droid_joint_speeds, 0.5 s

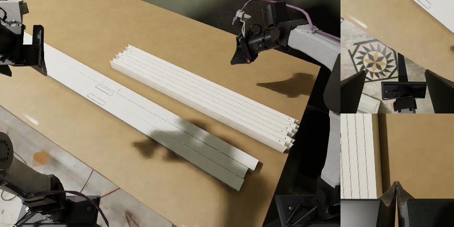R joints 13 124 106 -34 -36 -24, 498 -177 125, 36 68 -64, 79 -58 -17, 0. L joints 11 86 111 -88 4 9, 273 424 306, 45 1 -89, 2 -100 0, 87. Camera -165 60 747, 57 0 -82, 0 -100 0

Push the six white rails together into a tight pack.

[0.15, 0.29, 0.05, 0.29, -0.19, -0.10, 1.00, 0.00, 0.00, 0.00, 0.00, 0.00, 0.00, 0.00]
